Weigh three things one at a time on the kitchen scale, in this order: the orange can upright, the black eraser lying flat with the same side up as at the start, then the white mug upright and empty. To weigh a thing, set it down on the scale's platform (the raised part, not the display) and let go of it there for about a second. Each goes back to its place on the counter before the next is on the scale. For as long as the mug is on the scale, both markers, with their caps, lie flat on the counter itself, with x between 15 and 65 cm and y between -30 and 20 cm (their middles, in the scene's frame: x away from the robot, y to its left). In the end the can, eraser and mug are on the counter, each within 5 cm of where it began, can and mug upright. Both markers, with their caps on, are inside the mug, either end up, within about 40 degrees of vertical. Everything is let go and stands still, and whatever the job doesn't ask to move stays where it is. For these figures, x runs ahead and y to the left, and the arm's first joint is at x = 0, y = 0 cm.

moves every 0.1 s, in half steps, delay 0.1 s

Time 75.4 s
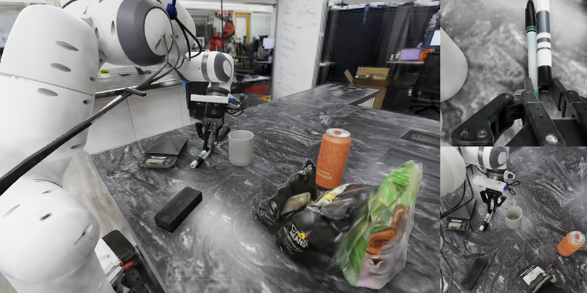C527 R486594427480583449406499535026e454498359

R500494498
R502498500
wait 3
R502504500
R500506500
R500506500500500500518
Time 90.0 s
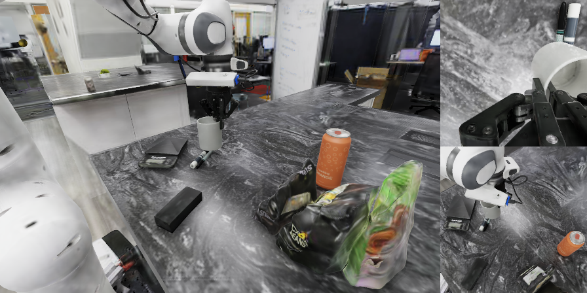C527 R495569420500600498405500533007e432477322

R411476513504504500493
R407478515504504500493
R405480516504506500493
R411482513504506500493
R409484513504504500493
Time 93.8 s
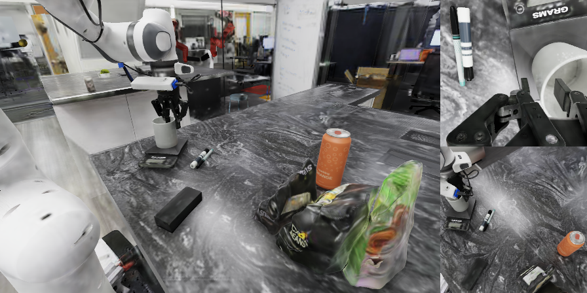C527 R456572431500600500406500534036e424476319

R502494498
R502494498
R502494498
R502494498
R502494498
R502494498
R502494498
R502494498
R502494498
R500496498
R500498498
hold
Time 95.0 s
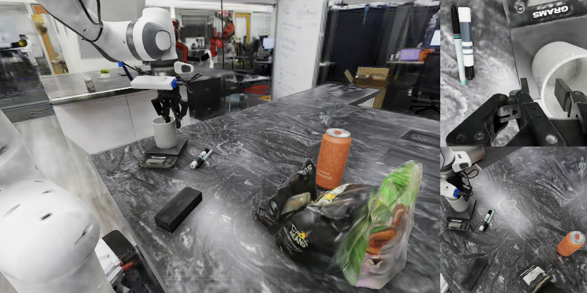C527 R456572431500600500406500535036e424476319

hold
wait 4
R498500498500500502464
R498500498500500502464
R500500498500500502467
R500500498500500500477
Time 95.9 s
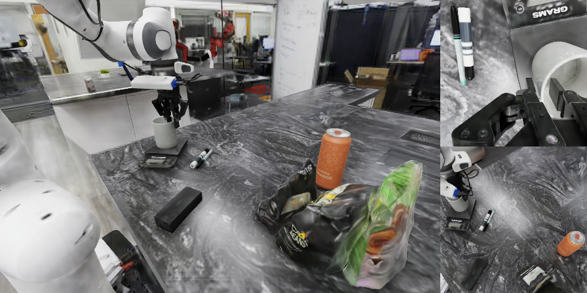C527 R456571431500600500406500535019e424476319

R500500498500498500486
R498500498500498500493
R500502498498498500493
R502502498498500500493
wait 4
R502492498
R502480498
R514474495
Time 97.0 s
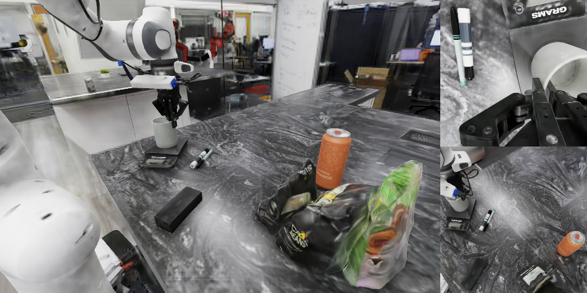C527 R456571431500600500406500535007e424476319

R524470494
R550466492
R571462486
R591464481504496498493
R600468476504496498493
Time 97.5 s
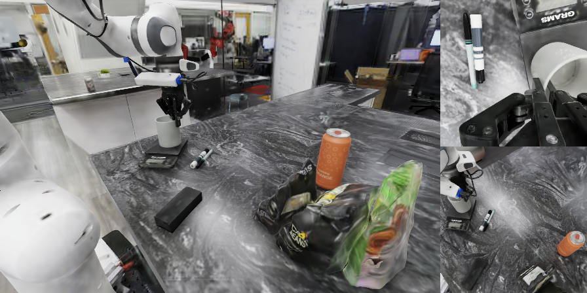C527 R463569427498600498407499537007e425476318

R589472481504496496493
R589476479504494496493
R591478479502494496493
R583480483502494494493
R591484481502496494493
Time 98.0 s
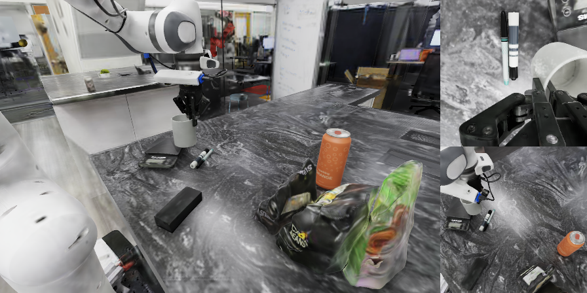C527 R478567422497600500407498537007e427476318

R597488482502496494493
R589490487500494494493
R595494486500494494493
R601496486500494494493
R592496491500494494493
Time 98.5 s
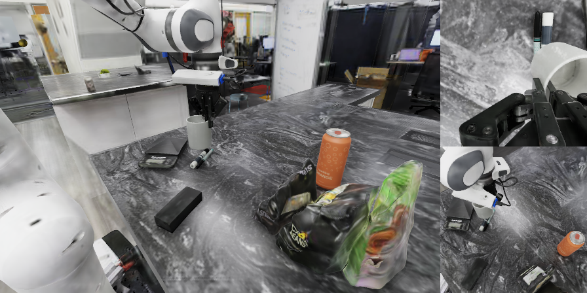C527 R490567417497600500407498538007e429476318

R599498488502494494493
R603500488502494494493
R596500490502494494493
R602504490502496494493
R606508490501496492493
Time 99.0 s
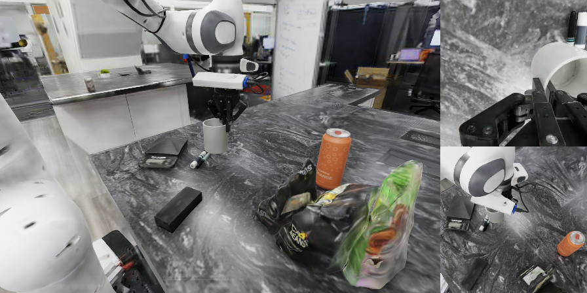C527 R504569412496600499407497538007e433477321

R596508494501494492493
R594512497503494492493
R586512501503494492493
R580512502503494490493
R569514505503494490493
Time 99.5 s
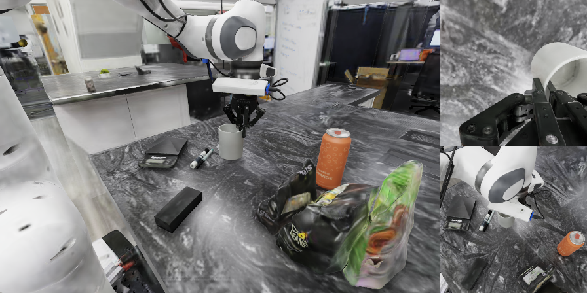C527 R516573408496600499408496538007e438478324

R559514507503494490493
R547510510503494490493
R539510511503494490493
R535508513503494490493
R533510511503494490493
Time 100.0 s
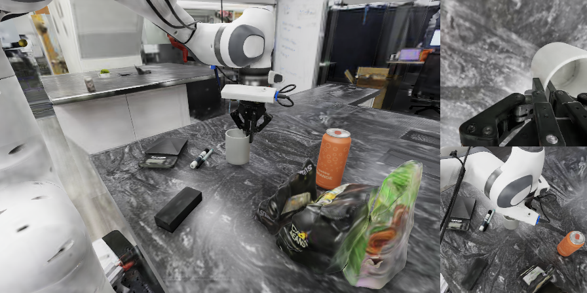C527 R521577407496600499408496538007e441478326

R531512510503494492493
R529514510503494492493
R529510508503494490493
R527508508503494492493
R525508506501494492493
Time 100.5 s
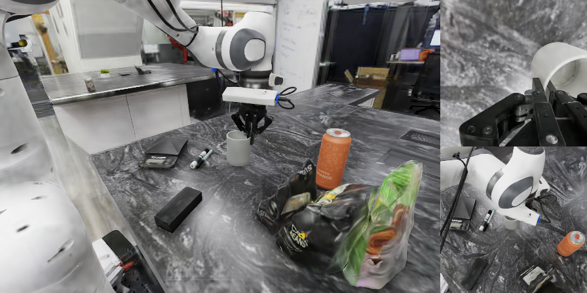C527 R522578407496600499408497538007e442479327

R525508506501494492493
R525508506501494492493
R525508506501494492493
R525508506501494492493
R525508506501494492493
R522508504501496492493
R516508503502496494493
R508508501
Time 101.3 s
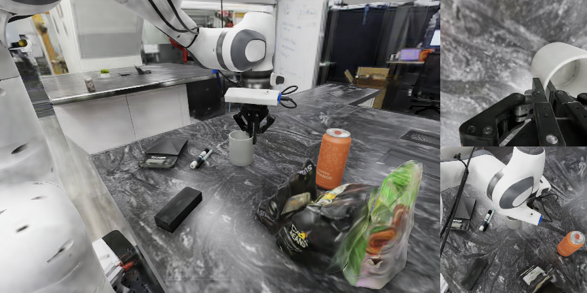C527 R524579408499600500407499536007e442479327

R506508502
R506508502
R506508502
R504508500
R504508500
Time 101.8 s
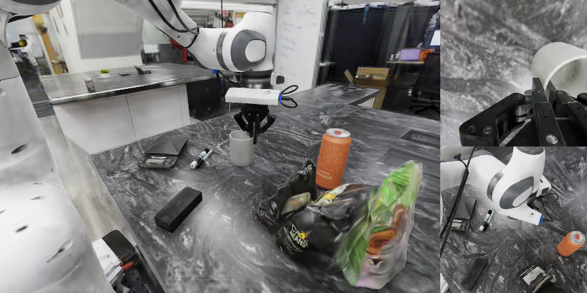C527 R524578408499600500406499535007e443479327

R502504500
R500500500
R500500500500500498529
R500502498500500498529
R498500498500500500528
R496500498500502500519
R496496498500502500510
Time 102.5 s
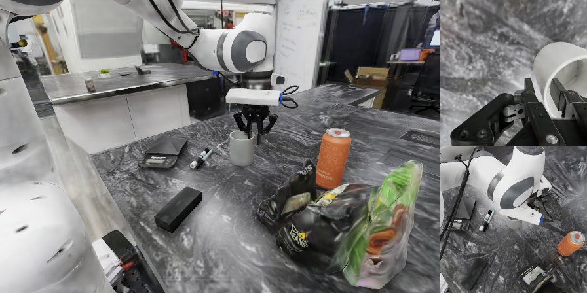C527 R525579408500600500406500535030e443479327

R494496500
R494494500
R494494500
R494494500
R494494500
R494494500
R496494498
R496494498
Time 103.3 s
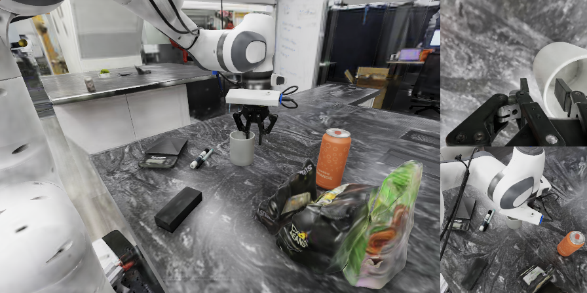C527 R525579408500600500406500535036e443479327

R496476498
R496456498
R496442498
R494432496
R482438499494502504500
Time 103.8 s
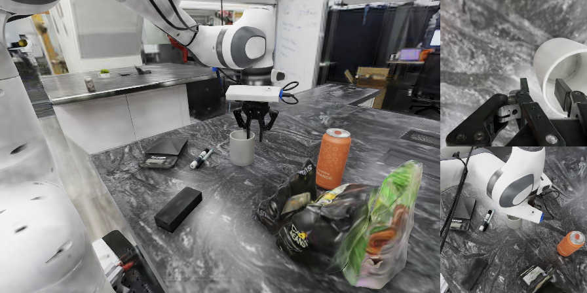C527 R526574409501600501406501535036e442479327

R472446506492502505500
R452454522485502509514
R437456537477502510514
R448468532479502510510
R445478542475502510500
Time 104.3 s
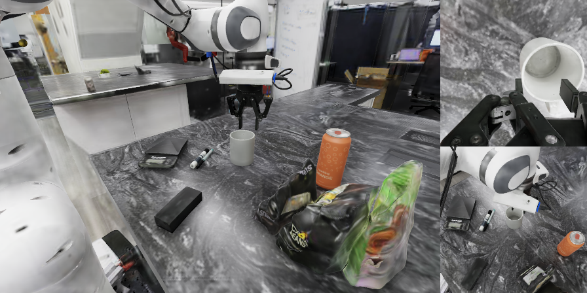C527 R518566413498600495406500534050e441479328

R439488545469502513500
R441492545469504513500
R436500553465502513500
R432508554461502515500
R440510549463502513500
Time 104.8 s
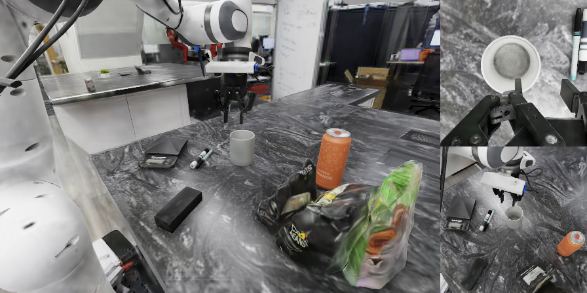C527 R506566420492597478406500533049e445483337

R440524547463504513500
R439534545461504513500
R445534538463504513500
R453540534467502511500
R460540527473502508500
